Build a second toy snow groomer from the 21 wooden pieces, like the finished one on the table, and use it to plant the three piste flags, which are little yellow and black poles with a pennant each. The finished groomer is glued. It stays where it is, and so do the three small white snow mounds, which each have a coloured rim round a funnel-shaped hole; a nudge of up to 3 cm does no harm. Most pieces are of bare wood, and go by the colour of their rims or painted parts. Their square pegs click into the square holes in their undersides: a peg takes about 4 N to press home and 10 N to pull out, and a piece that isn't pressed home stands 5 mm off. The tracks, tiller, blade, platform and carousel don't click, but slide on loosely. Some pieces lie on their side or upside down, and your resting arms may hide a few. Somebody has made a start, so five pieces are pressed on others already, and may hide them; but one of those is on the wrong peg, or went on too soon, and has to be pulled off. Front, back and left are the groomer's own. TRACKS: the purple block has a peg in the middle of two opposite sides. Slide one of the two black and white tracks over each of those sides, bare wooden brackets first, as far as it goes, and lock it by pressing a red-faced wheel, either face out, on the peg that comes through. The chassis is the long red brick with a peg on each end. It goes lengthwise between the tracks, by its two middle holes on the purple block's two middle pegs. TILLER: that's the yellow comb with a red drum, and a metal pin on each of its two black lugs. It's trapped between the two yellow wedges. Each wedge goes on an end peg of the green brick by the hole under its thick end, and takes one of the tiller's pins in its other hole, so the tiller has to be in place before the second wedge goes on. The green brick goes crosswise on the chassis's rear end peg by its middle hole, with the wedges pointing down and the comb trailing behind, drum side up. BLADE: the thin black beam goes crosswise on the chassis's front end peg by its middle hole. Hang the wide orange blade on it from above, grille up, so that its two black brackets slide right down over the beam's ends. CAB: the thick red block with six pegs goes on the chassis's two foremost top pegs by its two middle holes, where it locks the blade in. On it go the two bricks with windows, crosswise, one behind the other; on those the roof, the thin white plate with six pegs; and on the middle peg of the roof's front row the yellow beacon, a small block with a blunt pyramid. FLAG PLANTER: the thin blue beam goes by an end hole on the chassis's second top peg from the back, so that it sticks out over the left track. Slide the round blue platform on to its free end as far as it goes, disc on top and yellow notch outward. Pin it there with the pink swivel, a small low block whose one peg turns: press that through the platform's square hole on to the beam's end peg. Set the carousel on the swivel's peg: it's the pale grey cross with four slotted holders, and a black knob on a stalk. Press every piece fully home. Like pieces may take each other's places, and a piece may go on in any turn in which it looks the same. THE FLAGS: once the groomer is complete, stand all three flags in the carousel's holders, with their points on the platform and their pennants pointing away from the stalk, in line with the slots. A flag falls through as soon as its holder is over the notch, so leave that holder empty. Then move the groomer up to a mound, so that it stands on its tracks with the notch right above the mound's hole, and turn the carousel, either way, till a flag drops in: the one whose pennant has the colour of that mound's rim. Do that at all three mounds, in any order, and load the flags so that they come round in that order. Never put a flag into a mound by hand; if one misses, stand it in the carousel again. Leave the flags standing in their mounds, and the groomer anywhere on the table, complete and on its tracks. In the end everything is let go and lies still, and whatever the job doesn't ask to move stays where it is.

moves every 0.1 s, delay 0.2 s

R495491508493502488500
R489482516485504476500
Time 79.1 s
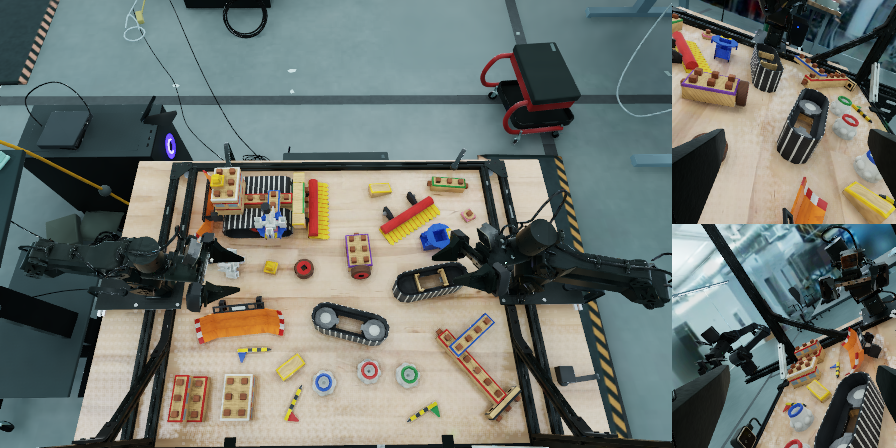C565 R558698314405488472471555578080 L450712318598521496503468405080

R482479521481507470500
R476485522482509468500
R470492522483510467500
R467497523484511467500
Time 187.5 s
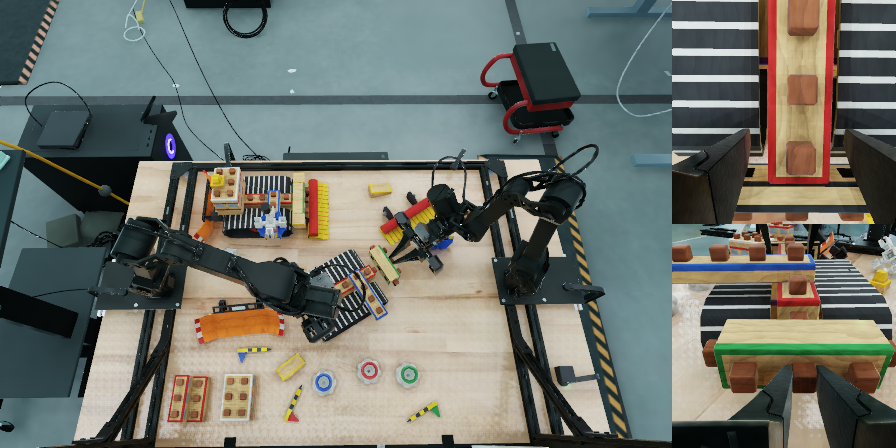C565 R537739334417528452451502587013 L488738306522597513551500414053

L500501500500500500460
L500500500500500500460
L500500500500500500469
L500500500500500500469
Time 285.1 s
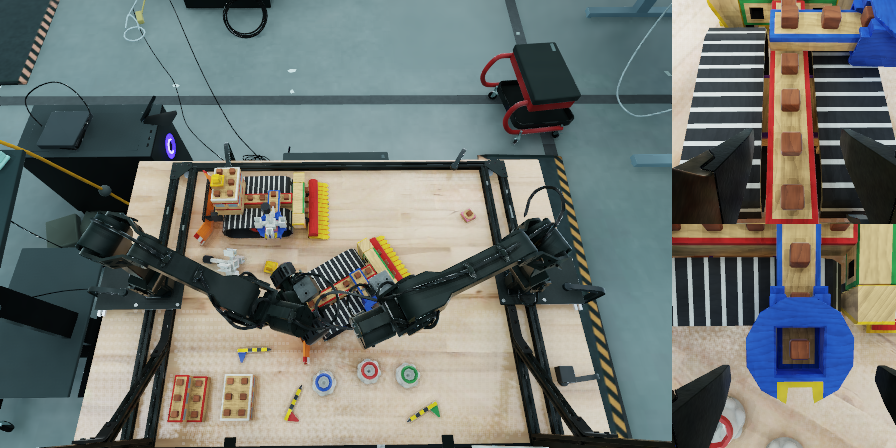C565 R528721299487596524587500549079 L494728309561571536550501414049

hold
R501495515500500498460 L494489500
R502490531500500497460 L487479498
R505492549499501495466 L477472501
R509497559498501494485 L470472504
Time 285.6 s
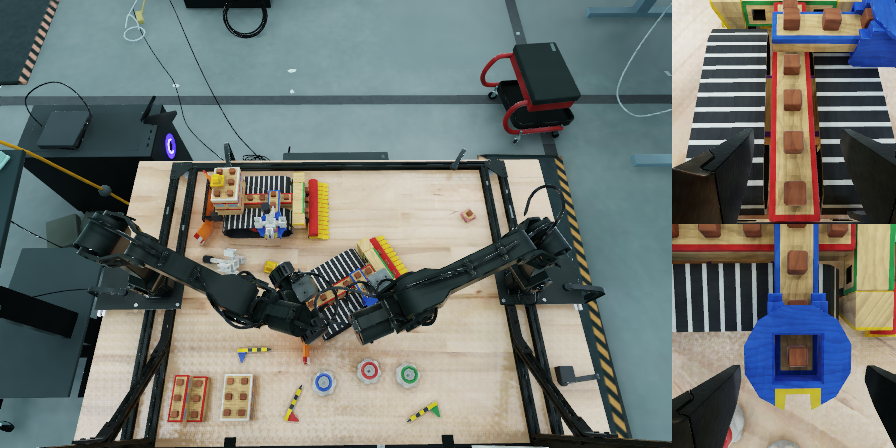C565 R528719305489597524587498548048 L492724309561571536550501413049

R515502563497501493495 L470477506
R520503563497500494500 L474481505
R525504560497500495500 L480485503
R529506558496500495500 L484487502
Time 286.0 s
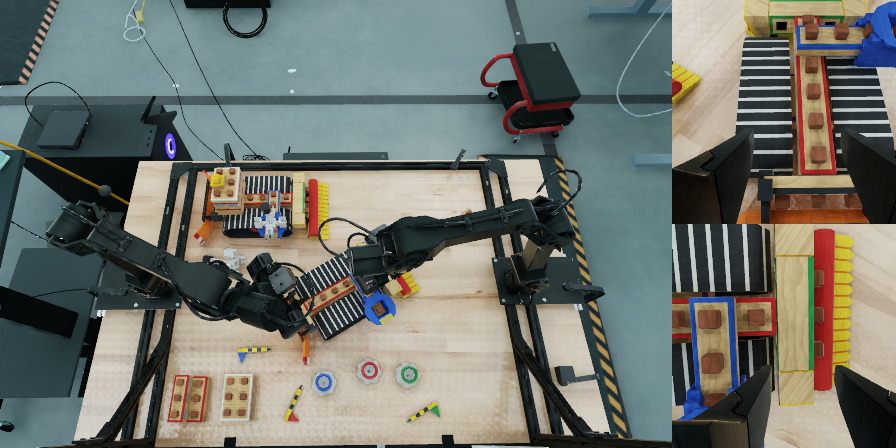C565 R534719329498598520588492547034 L481714311561570536550501413049

R535506556496500495500 L491493501
R539506553495500496500 L497497500
R545507548495501497500
R548508544494500498500
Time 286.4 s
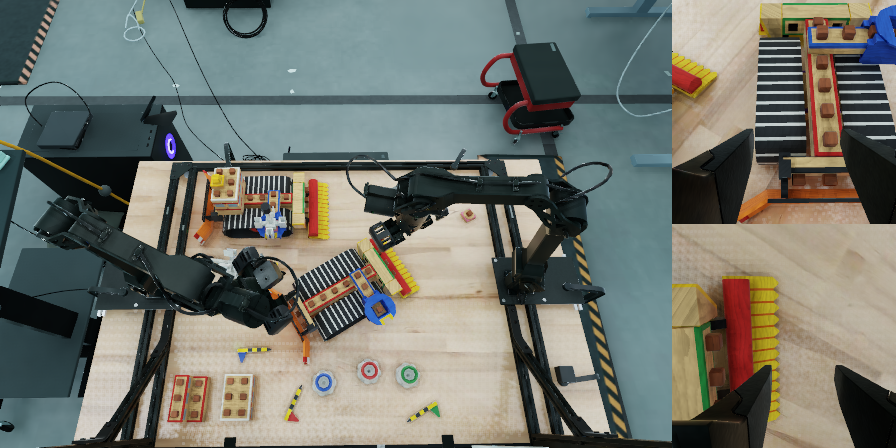C565 R548721352504599514587490548034 L477710311561570536550501413049

R553509537494500499500
R555509534494500500500
R559512526494500500500
R561513521495501502500
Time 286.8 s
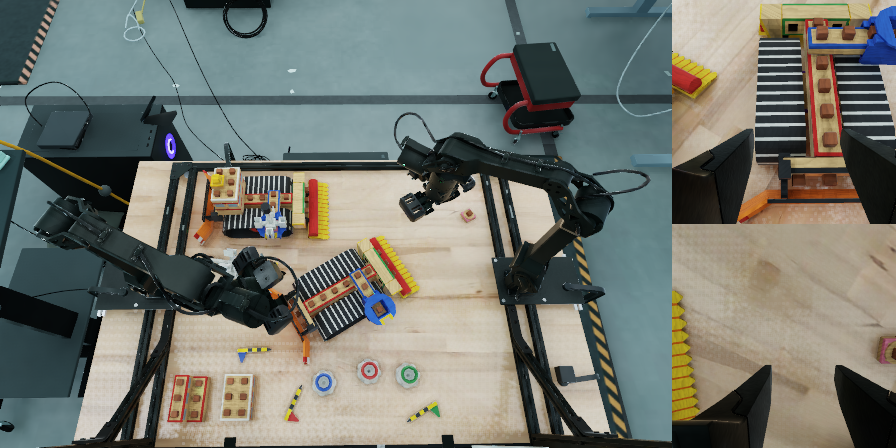C565 R569724368505600506588493548034 L477710311561570536550501413049

R555514513496500503500
R547515507497500503500
R532516502
R522517500499500501500
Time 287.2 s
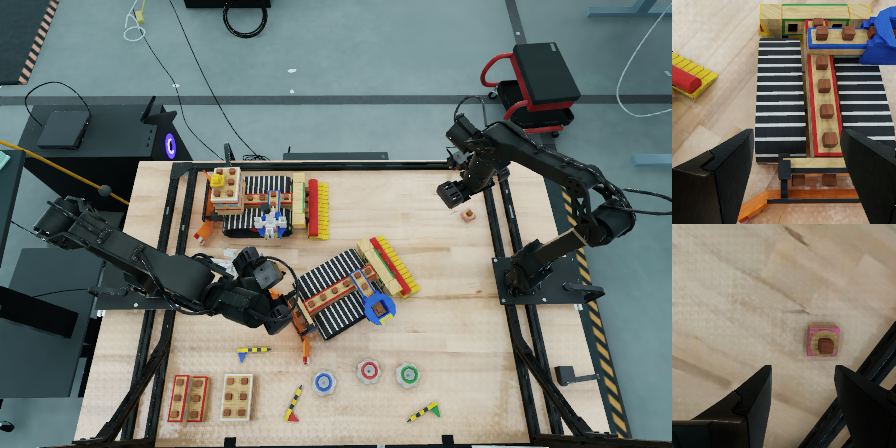C565 R589729374502600500588498548034 L477710311561570536550501413049

R509510500
R503504500
hold
hold
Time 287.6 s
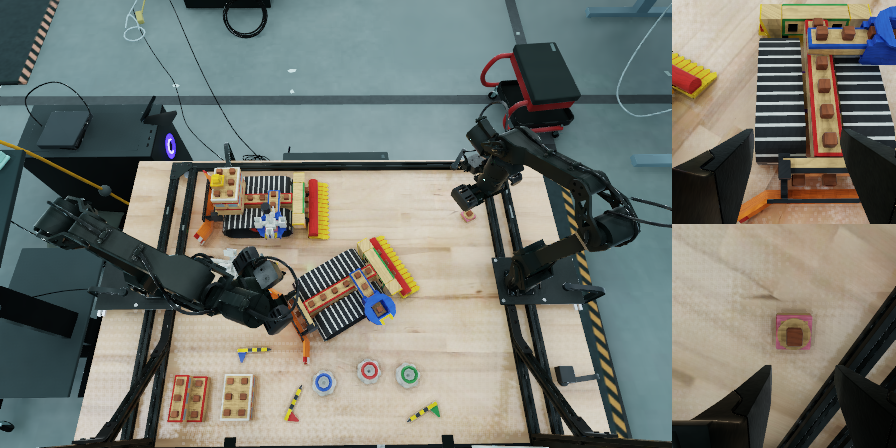C565 R597734374501600499588500548034 L477710311561570536550501413049

hold
R500511500500501501500
R500523500500503501500
R500528499
R500527500
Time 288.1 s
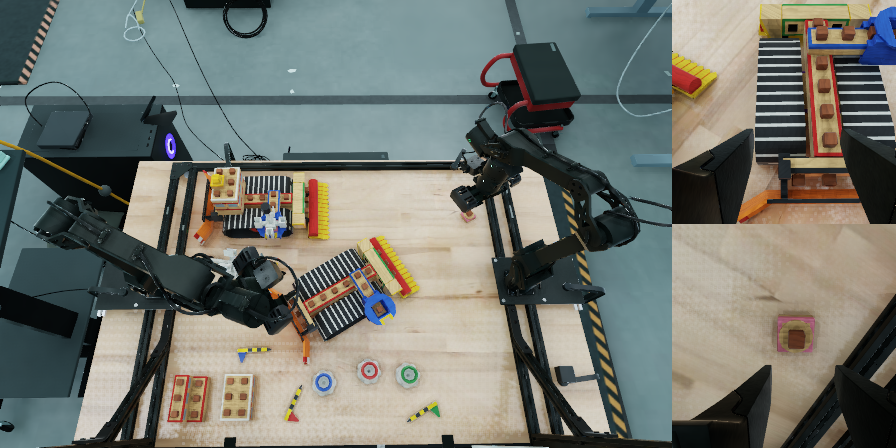C565 R597736374500600499588500547034 L477710311561570536550501413049

R501523500
R500519500
R500514500
R500510500
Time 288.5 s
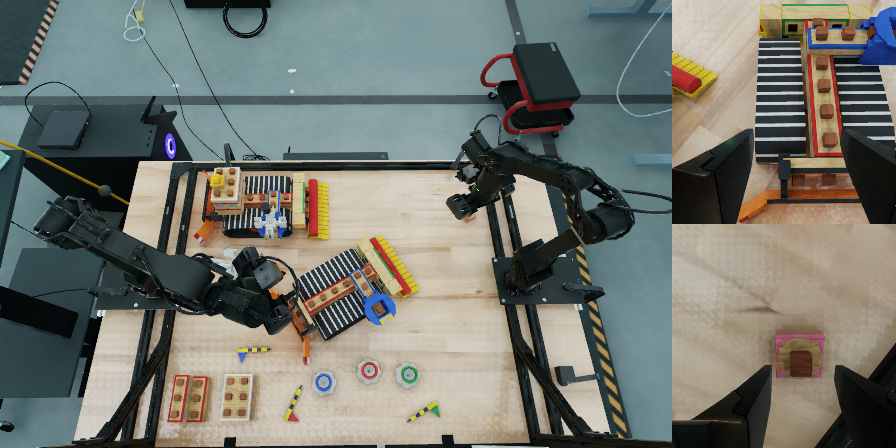C565 R597747374500600499589500545034 L477710311561570536550501413049

R500505500
hold
R500501499500500500466
R500500499500500500466
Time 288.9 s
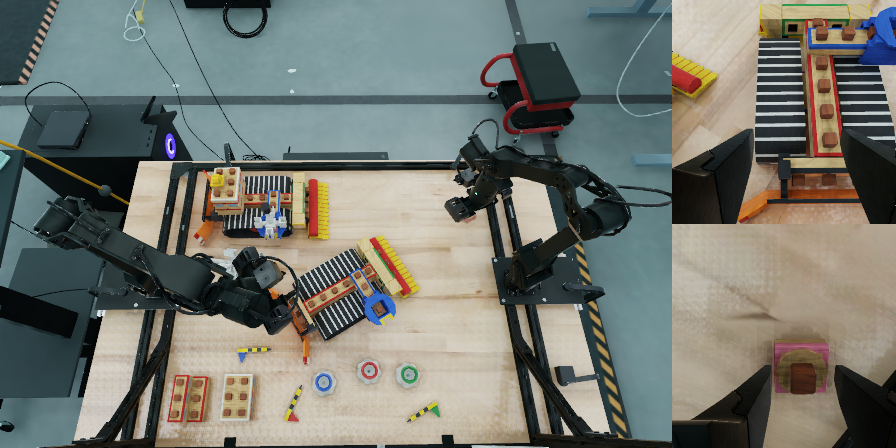C565 R597750374500600499589500545034 L477710311561570536550501413049

R500500500499500500479
R500500500500500500488
R500500500500500500488
R500500500500500500488
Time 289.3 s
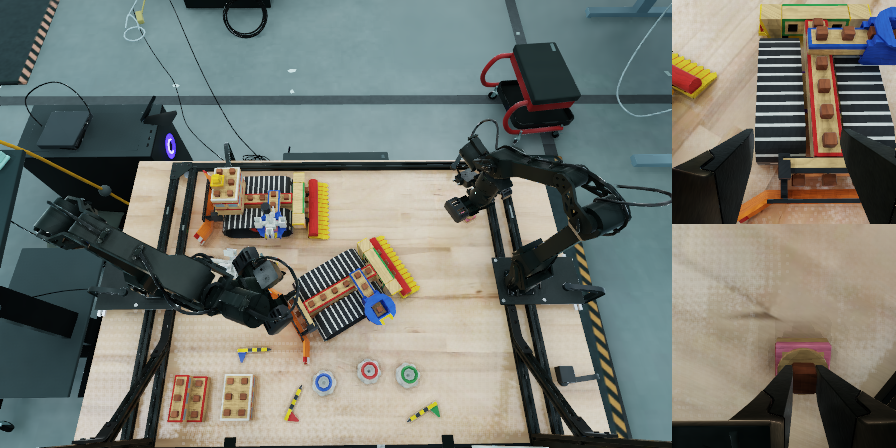C565 R597750374500600499589501545012 L477710311561570536550501413049

hold
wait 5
R500493500
R500486499
R495477500500498500490
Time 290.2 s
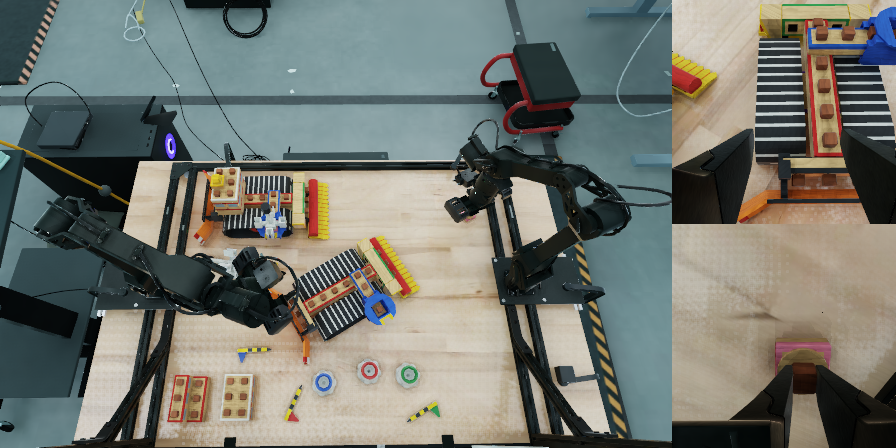C565 R596750374500600499589501545012 L477710311561570536550501413049

R491473500500495500490
R473472501500487500490
R459475499500479500490
R447477492500474500490
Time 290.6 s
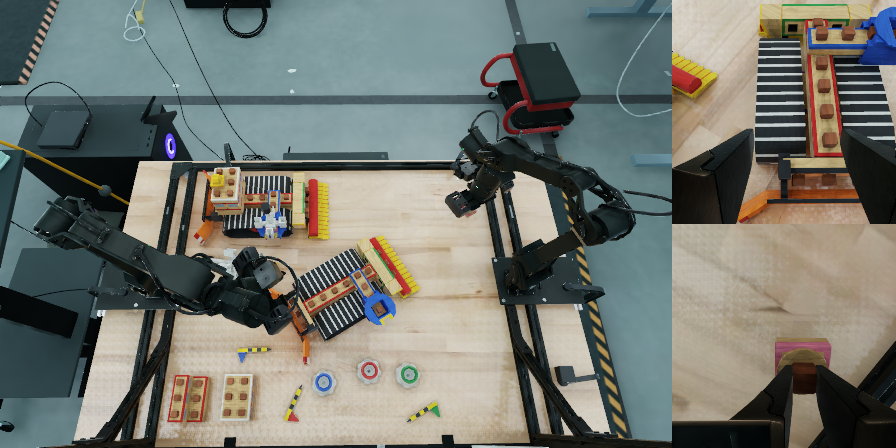C565 R592739374500600499585501552012 L477710311561570536550501413049

R444479487500472500490
R443481480500472500490
R445482476500473500490
R448484469500473500490
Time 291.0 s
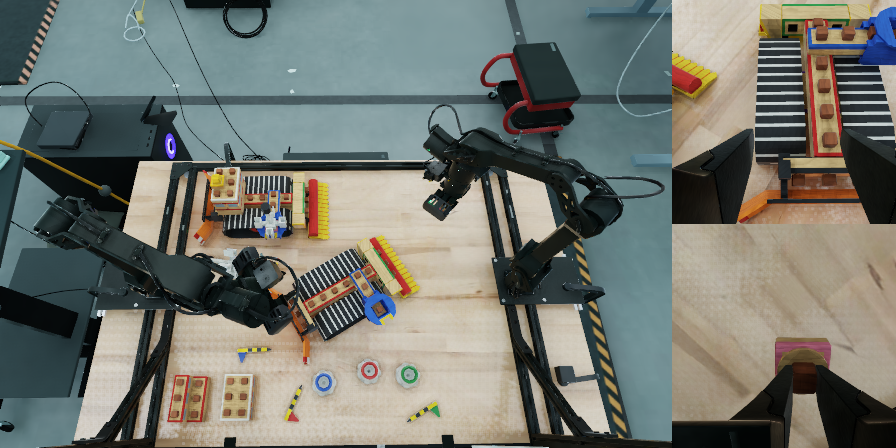C565 R569731369500600499560501580012 L477710311561570536550501413049

R450485465501474500490
R454486459501474500490
R457486455500475500490
R462487451500475500490
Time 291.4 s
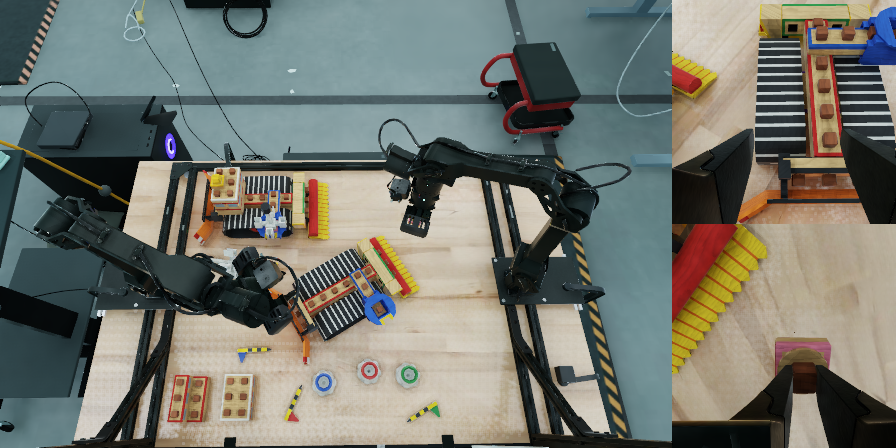C565 R549725355500600499527501596012 L477710311561570536550501413049

R465488449500476500490
R471490446500476500490
R475491443500476501490
R481492441500477501490
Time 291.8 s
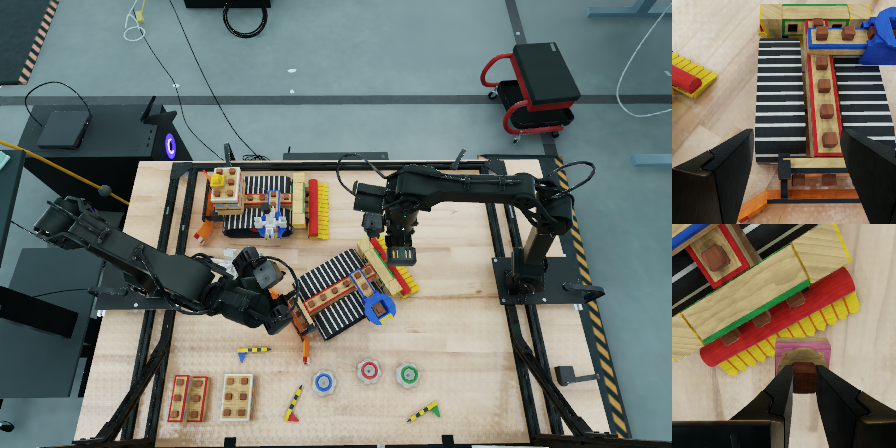C565 R535720335500600499493501600012 L477710311561570536550501413049

R484493440501478501490
R490496447501481500490
R494499454500483500490
R498503468500488500490
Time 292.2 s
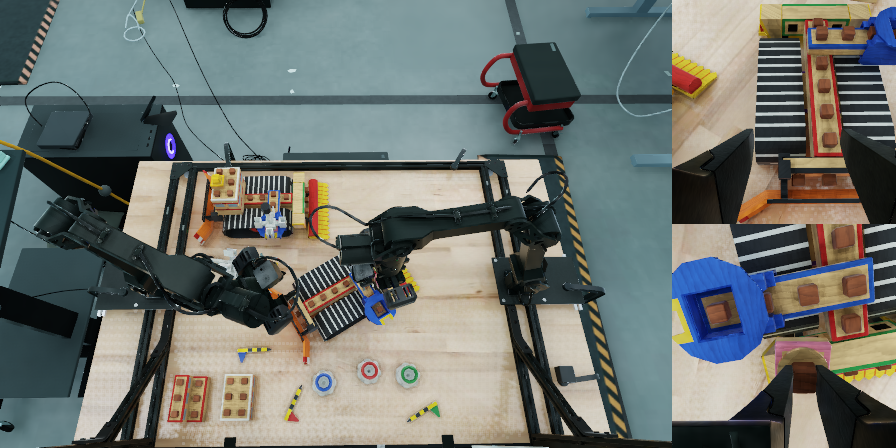C565 R528718311500600499463500593012 L477710311561570536550501413049

R499508476500491499490
R500506488501496499490
R500502496
hold
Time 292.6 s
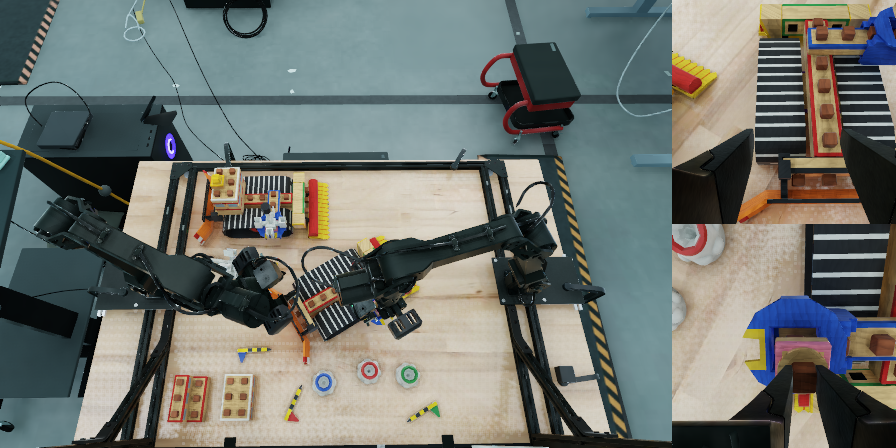C565 R528720301501600500451501587012 L477710311561570536550501413049

hold
hold
hold
hold
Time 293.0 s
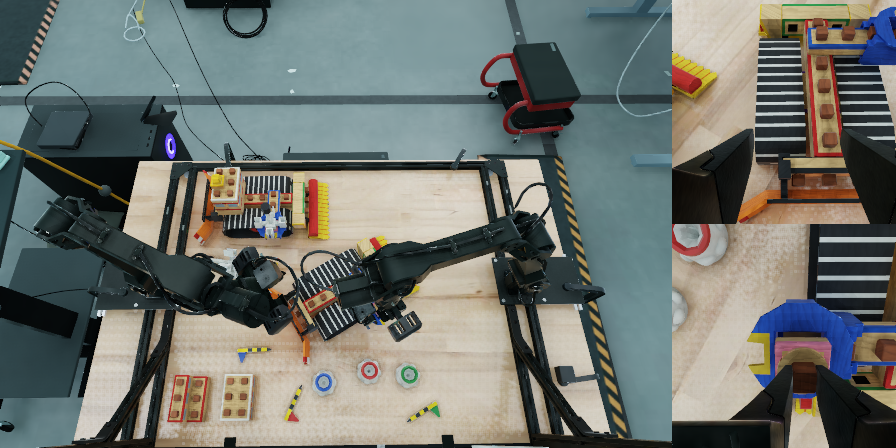C565 R527720301501600500451500587012 L477710311561570536550501413049

R501503500
R502505501500500501490
R501506501
R500506500
R500506500
R500507500
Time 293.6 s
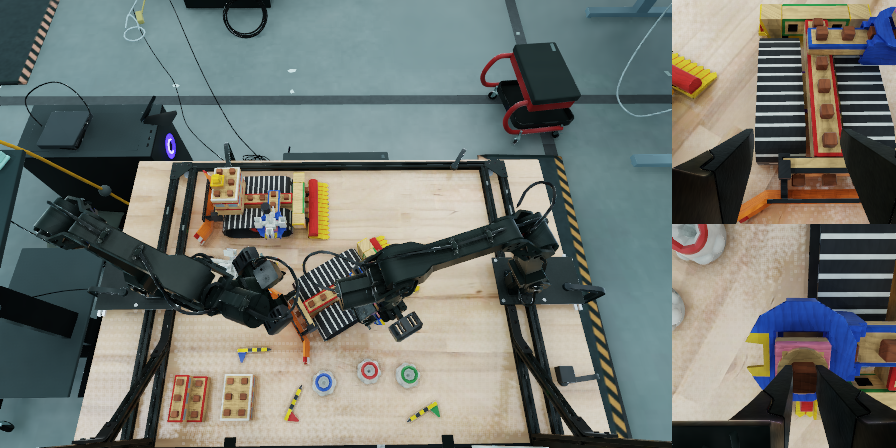C565 R528722301500600500451500587012 L477710311561570536550501413049

R500508500
R500509500
R501512500500500498490
R502512501500500497490
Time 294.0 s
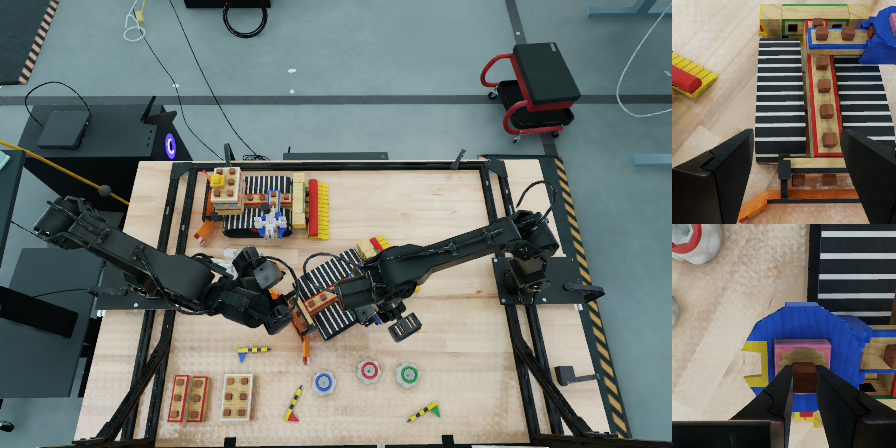C565 R528725301500600500451499587012 L477710311561570536550501413049

R502509500
R501505500
R500498500500500500490
R500492500500500501490
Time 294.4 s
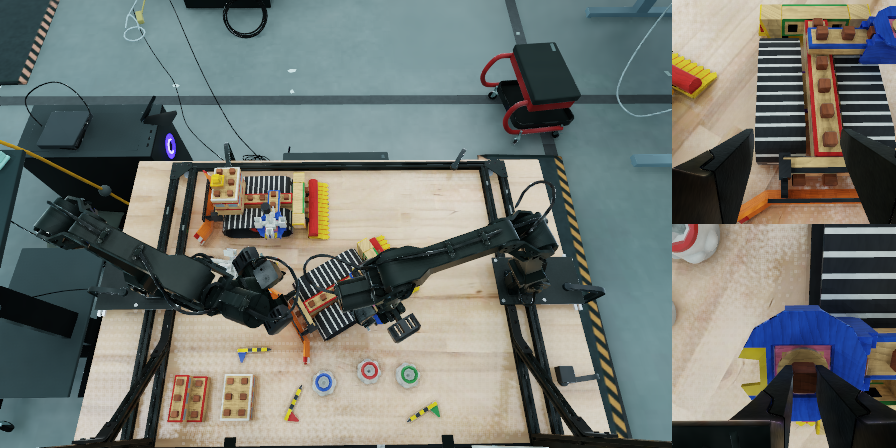C565 R528726301500600500451500587012 L477710311561570536550501413049

R499495500
R499497499
R499499499
hold
hold
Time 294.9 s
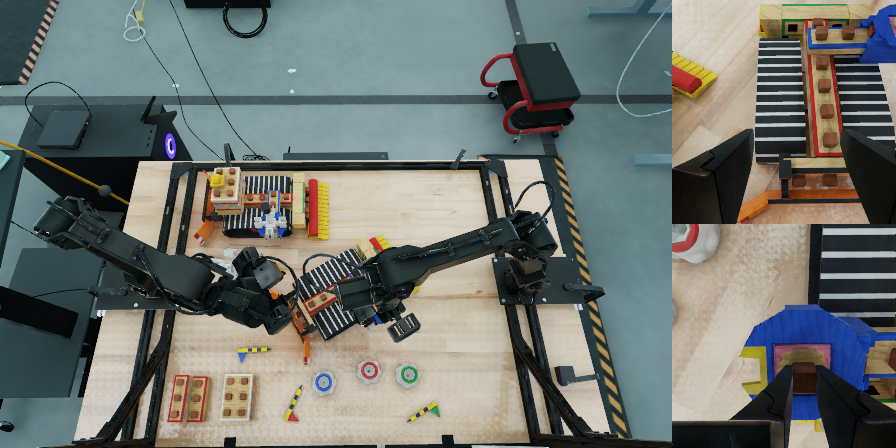C565 R528725301500600500451500587012 L477710311561570536550501413049

hold
R500501500
R500502500
R500502500500500500519
R500501500500500500519
R500501500500500500516
hold
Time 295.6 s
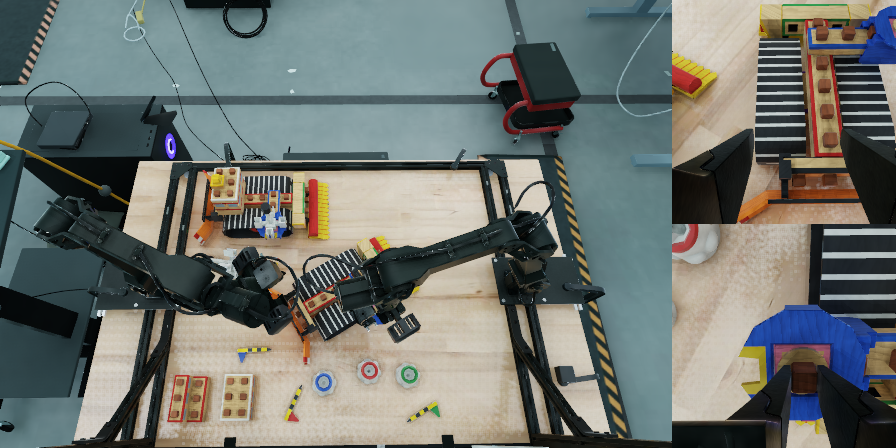C565 R528725301500600500451500587028 L477710311561570536550501413049

hold
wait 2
R500492500
R500484500
R500473500
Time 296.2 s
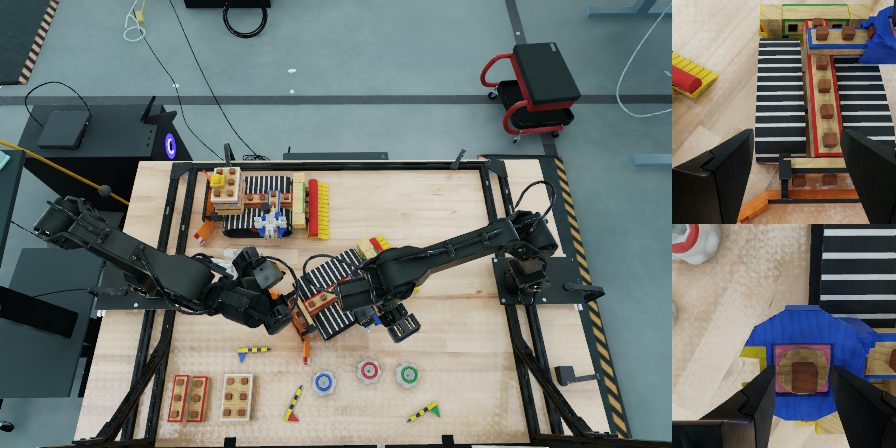C565 R527725301500600500451500587030 L477710311561570536550501413049

R501467500
R500478500
R500493500
hold
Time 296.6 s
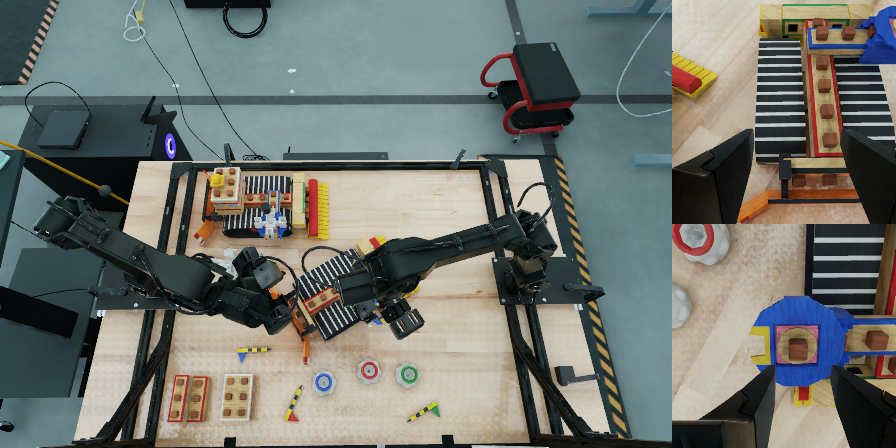C565 R528714301500600500451500587030 L477710311561570536550501413049

hold
hold
hold
L494497485497504503484
L488494471495507506484
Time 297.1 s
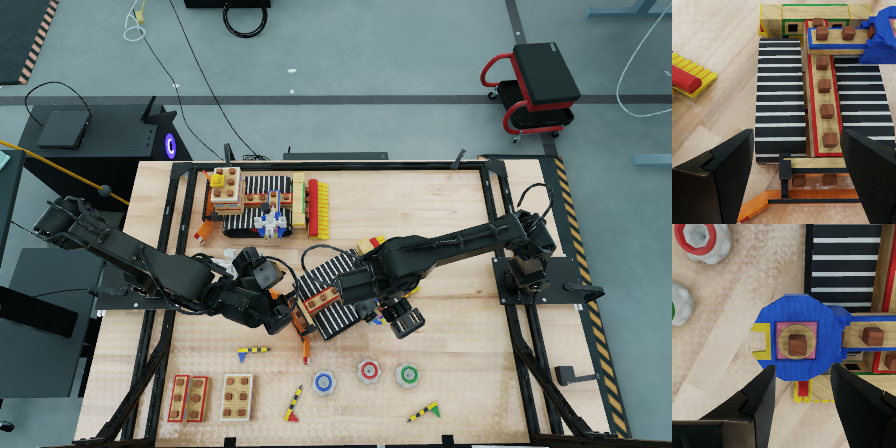C565 R528714301500600500451500587030 L477710311561570536550501413049

L481499454492512510489
L476507445492514512500
L470512443492515515500
L466512444492514515500
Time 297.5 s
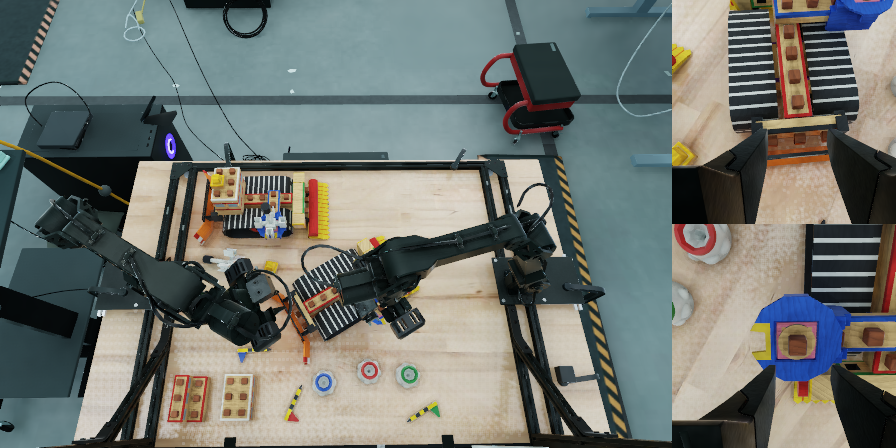C565 R528714301500600500451500587030 L470710296556580521537498407033

L460511449493513516500
L456511451495513517500
L451509457496512518500
L448508460497512518500
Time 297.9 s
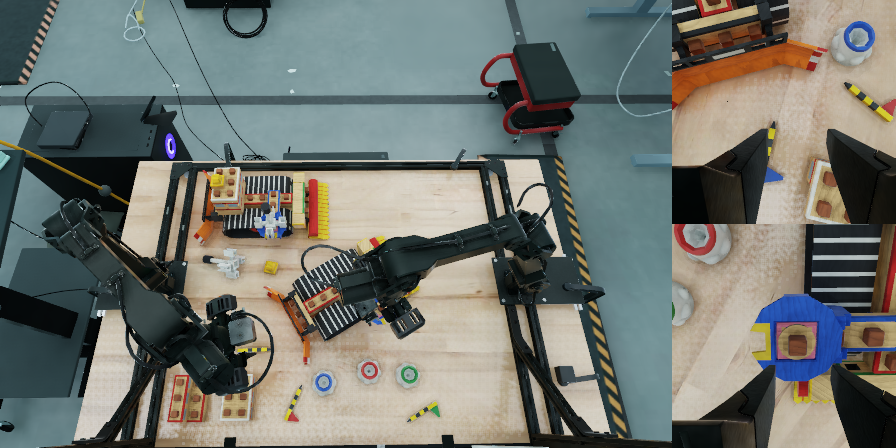C565 R528714301500600500451500587030 L456714277542591506522496403033

L444507465498511518500
L441507470500511518500
L447506478501509516500
L453506484502507514500
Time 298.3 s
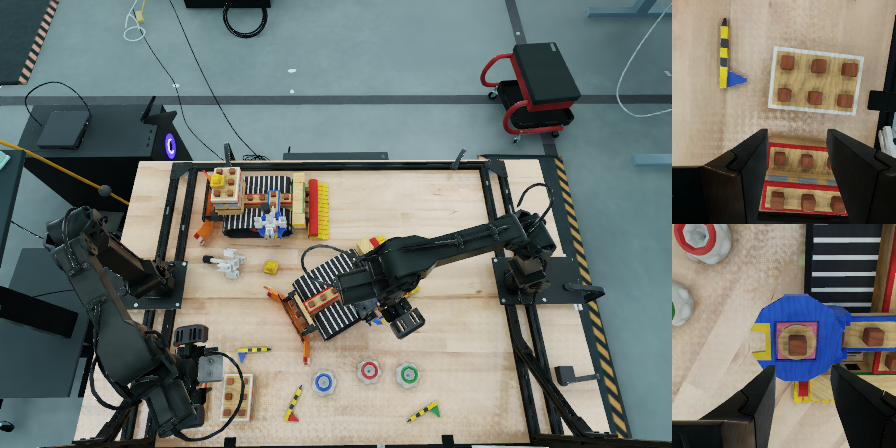C565 R528714301500600500451500587030 L435717262519598498507497400033

L466509490502504510500
L476513493502503507500
L489509497501502503500
L496503499
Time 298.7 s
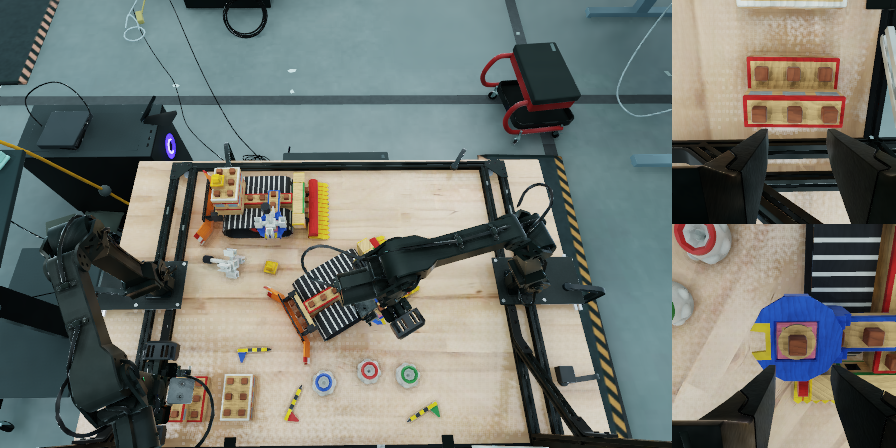C565 R528714301500600500451500587030 L418720257502600500499500400033

hold
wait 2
L500512500
L499523499
L499528499
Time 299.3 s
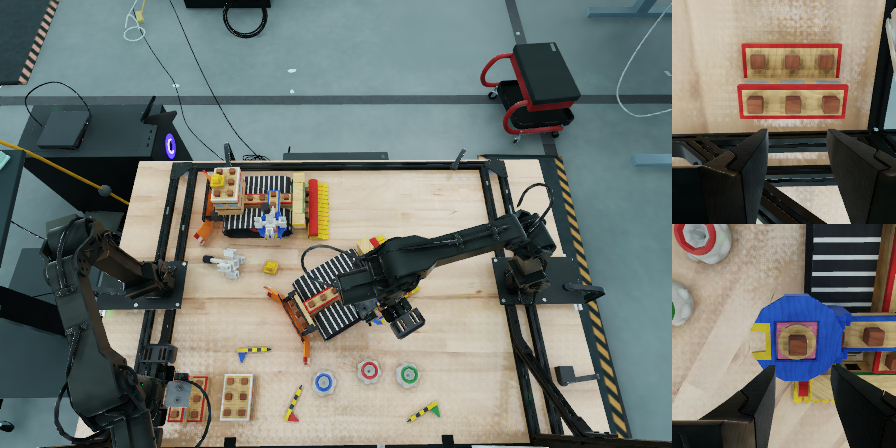C565 R528714301500600500451500587030 L416722256500600500498500400033

L500527499
L500524500
L500520500
L500514500
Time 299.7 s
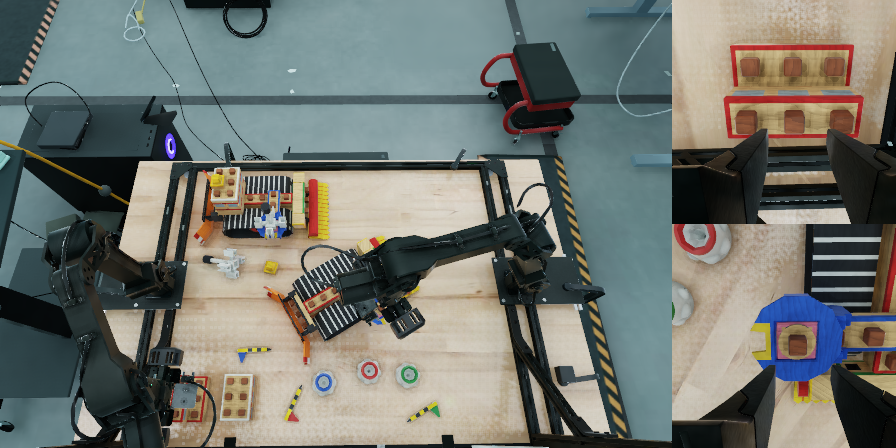C565 R528714301500600500451500587030 L416733256500600500497500400033

L500511500
L500506500
L500502500
L500500500500500500467
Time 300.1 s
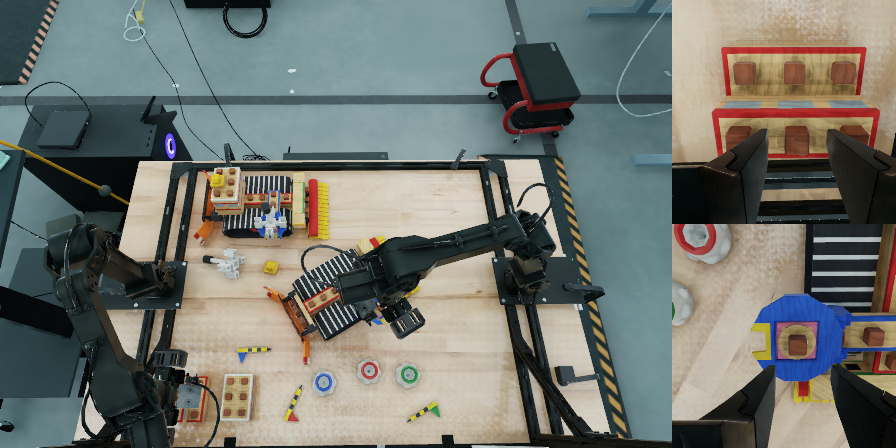C565 R528714301500600500451500587030 L416738256500600500497500400033

L500500500500500500467
L500500501500500500480
L500501500500500500488
L499501500500500500488
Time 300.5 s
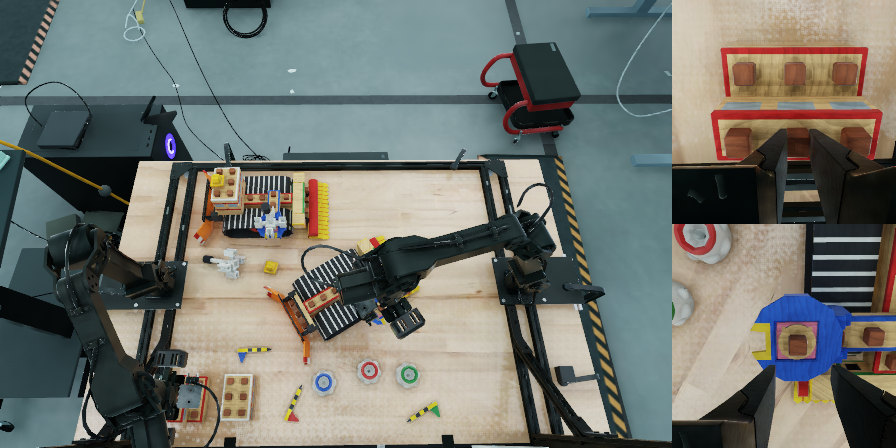C565 R528714301500600500451500587030 L416738256500600500497500400013

L500500500500500500488
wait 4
L500493500
L500487500
L502477500
L502472503499498500490
L510468515499494500490
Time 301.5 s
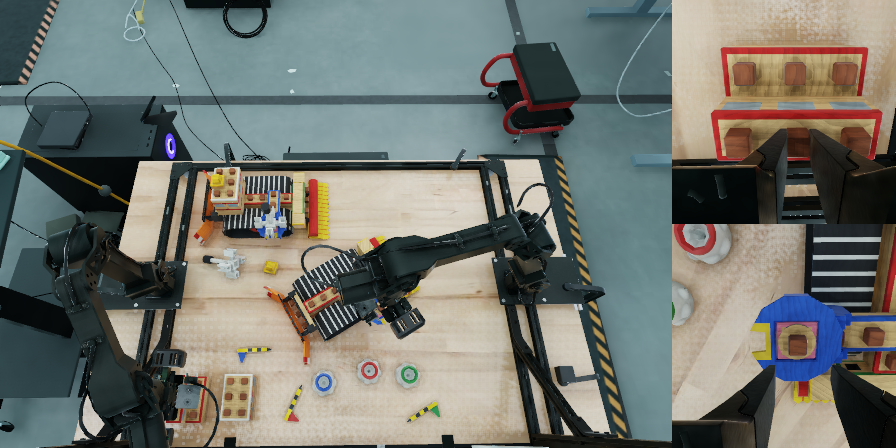C565 R528714301500600500451500587030 L416734256500600500498500400013

L516467526500491500490
L521472540500488500490
L522478548500485500490
L521498551500483501490
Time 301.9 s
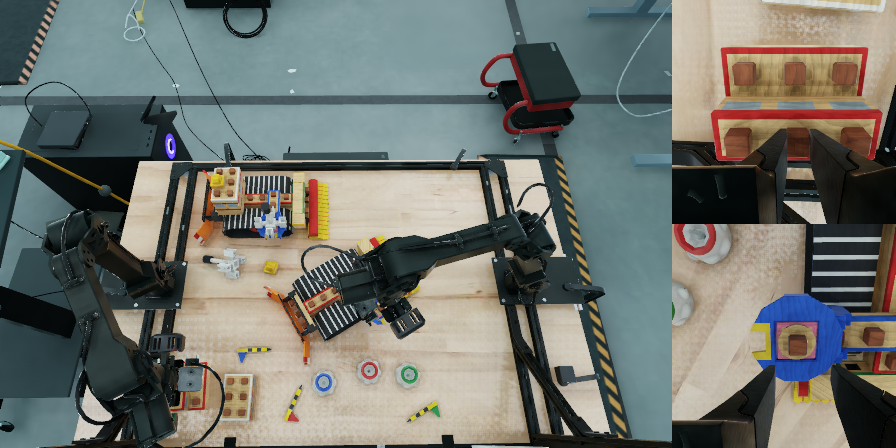C565 R528714301500600500451500587030 L421722264500600500507500400013

L519514549500482501490
L513529534501487501490
L508534518500493500490
L503530507
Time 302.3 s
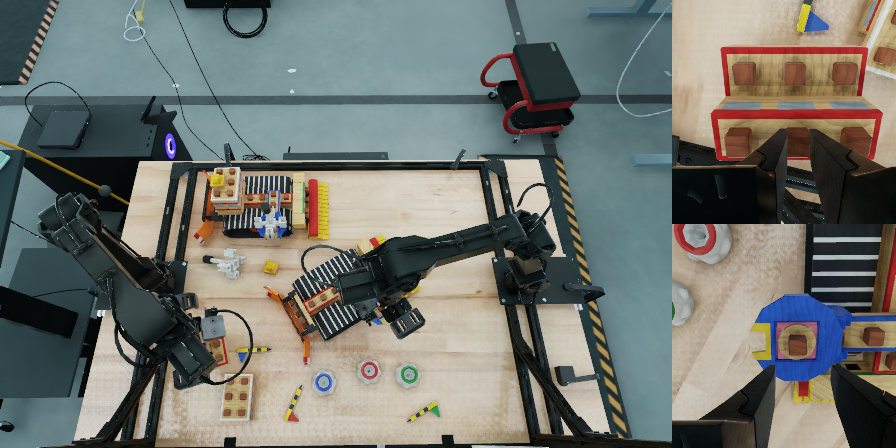C565 R528714301500600500451500587030 L429724284498600501532501405013

L502525503500498500490
L501513500
L501504500
hold
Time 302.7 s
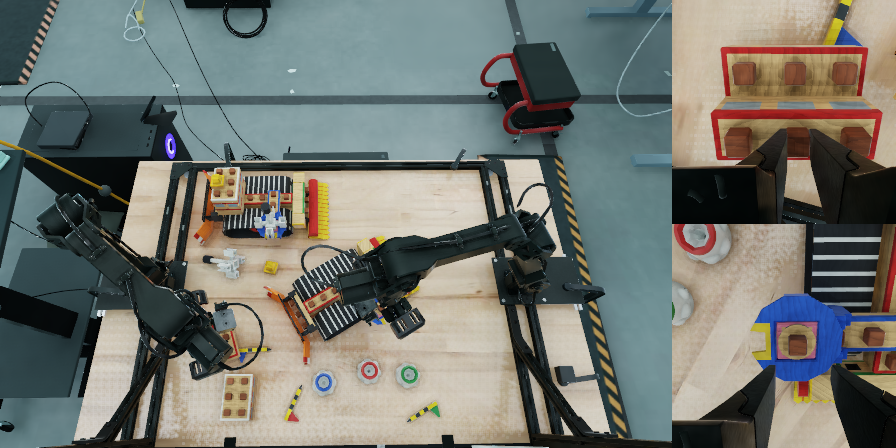C565 R528714301500600500451500587030 L430734286499600501534501406013

hold
hold
hold
hold
